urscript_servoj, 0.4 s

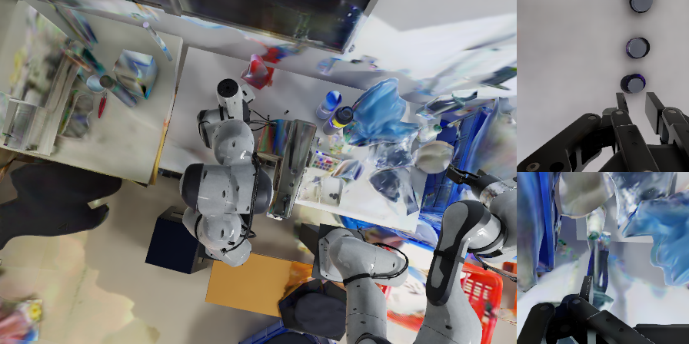R joints -10 -52 -26 -149 -7 126 -30, 341 -473 374, 49 0 -87, 0 100 1, 88. L joints -31 14 34 -142 -19 153 19, 468 297 16, 0 0 -100, 3 100 0, 23. Camera 145 144 1326, 8 1 -100, 18 -98 0
servoj([-0.1691, -0.9100, -0.4604, -2.6029, -0.1302, 2.2046, -0.5245]) # right
rq_move(0) # right
servoj([-0.5336, 0.2497, 0.5901, -2.4857, -0.3317, 2.6742, 0.3349]) # left
rq_move(188) # left

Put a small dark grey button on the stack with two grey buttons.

servoj([-0.6207, -0.1723, 0.6700, -2.5813, 0.1492, 2.4423, 0.1513]) # left
rq_move(189) # left
